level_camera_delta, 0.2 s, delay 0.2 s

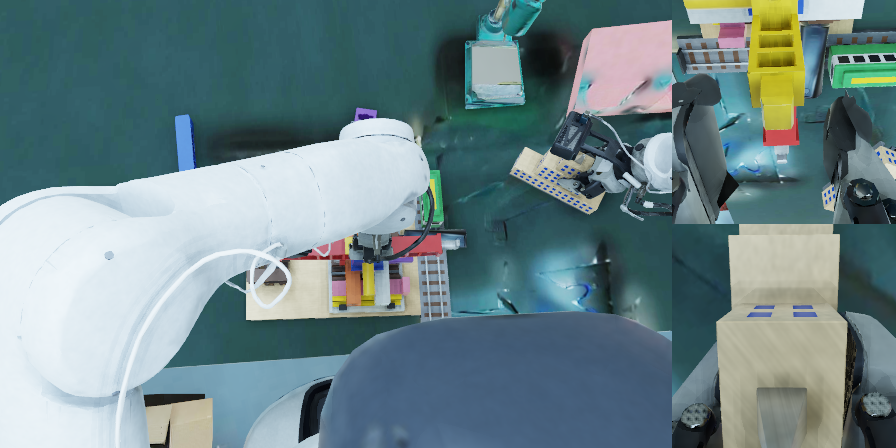R 395 937 342, -43 87 24, 50 1 87, 39. L 47 798 200, 2 100 2, -3 -2 100, 41. Camera 1050, 0 97 26, 100 0 0

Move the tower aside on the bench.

R472504537501499501461 L500500500500500500501
